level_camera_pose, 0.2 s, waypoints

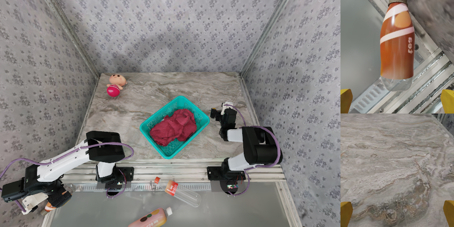R 332 794 486, 17 45 88, 98 -6 -16, 93. L -513 742 24, -29 95 -14, -74 -13 66, 86. Camera 855, 0 86 50, 100 1 0
R583698371517545588598494484093 L372686256471595486426487566086

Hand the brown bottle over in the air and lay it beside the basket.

L371687256471595486426487566085
